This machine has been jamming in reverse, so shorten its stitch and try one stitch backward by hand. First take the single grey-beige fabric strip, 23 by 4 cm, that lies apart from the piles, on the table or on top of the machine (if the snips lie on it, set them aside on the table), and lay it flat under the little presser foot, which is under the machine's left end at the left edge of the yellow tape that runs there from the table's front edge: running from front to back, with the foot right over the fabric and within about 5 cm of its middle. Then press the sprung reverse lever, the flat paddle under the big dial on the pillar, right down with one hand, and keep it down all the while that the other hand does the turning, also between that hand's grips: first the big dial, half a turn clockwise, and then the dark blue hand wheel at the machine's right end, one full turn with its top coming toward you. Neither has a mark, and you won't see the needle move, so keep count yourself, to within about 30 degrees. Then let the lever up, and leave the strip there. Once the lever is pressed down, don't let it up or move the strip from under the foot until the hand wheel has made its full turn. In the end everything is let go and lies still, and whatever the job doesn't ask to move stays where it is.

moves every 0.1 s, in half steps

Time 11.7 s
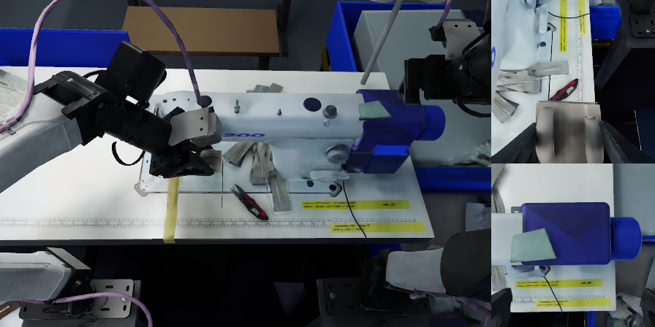C558 R581613356502588547600498499090 L489634332572570501502499400039

L497538512501502510500
L497536512501502510500
L497536510499502510500
L497534508499502510500
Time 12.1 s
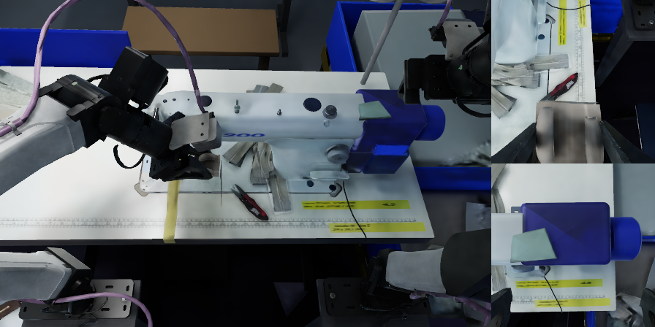C558 R581613356502588547600498499090 L488637332570571500502499400039

L499530508499502508500
L499526508500502506500
L501522510
L501518512
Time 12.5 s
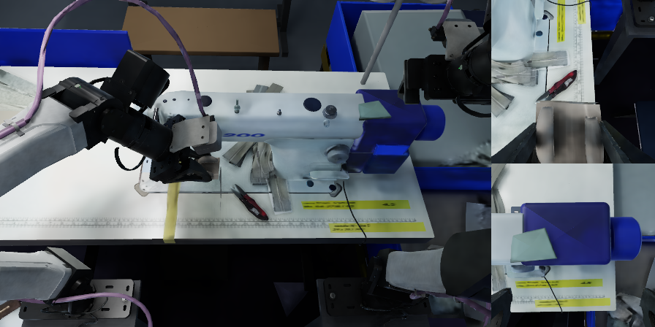C558 R581613356502588547600498499090 L488639332569572500501498400039

L501518512
L501518510
L501516510
L499514508
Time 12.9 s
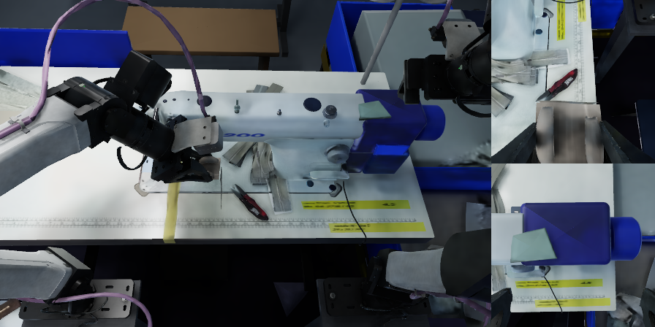C558 R581613356502588547600498499090 L488640332568573499501498400039

L500508506
L500502504
hold
hold
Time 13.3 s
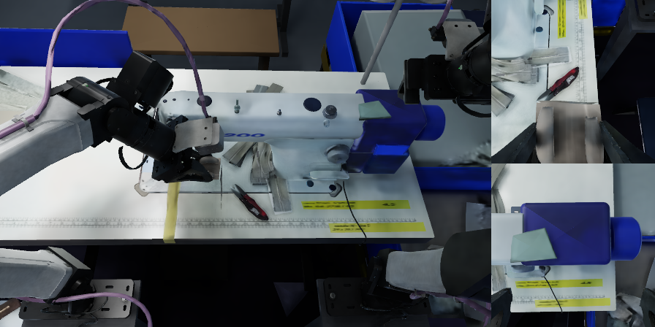C558 R581613356502588547600498499090 L488641333568574499500499400039

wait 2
L486504497502502500500
L472508494502506500500
L447516490500508500500
L425516485498508498500
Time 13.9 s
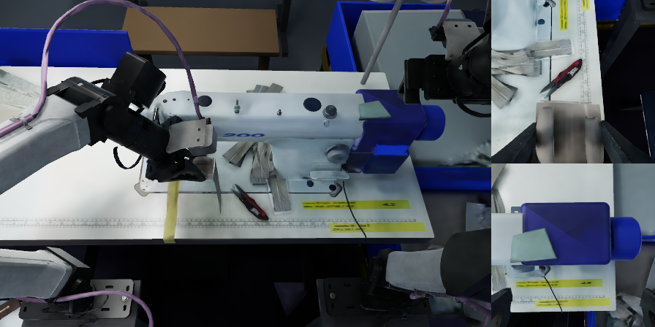C558 R581613356502588547600498499090 L483643334566575500500500400039

L427512477498510498500
L428508471498512496500
L428506471500512494500
L428508473498510494500
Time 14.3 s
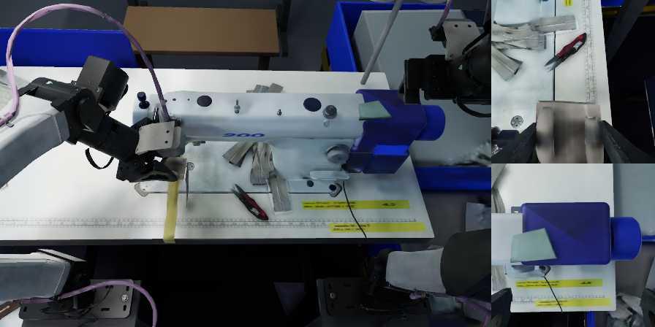C558 R581613356502588547600498499090 L470646336566575502500503400039

L430514473498506494500
L432522473498504494500
L437524478499502492500
L441530480499500492500
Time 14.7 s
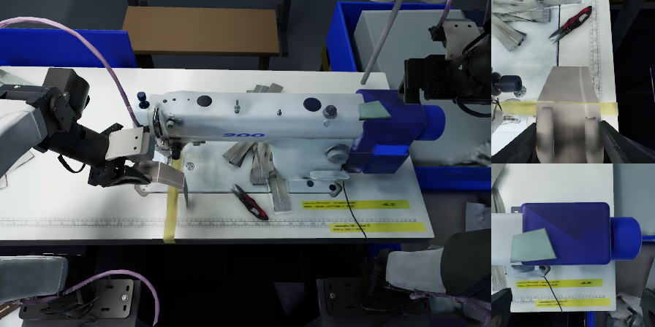C558 R581613356502588547600498499090 L457651336565576506503505400039

L445538482499496492500
L449544483497494492500
L453550487497492492500
L454552493501490492500
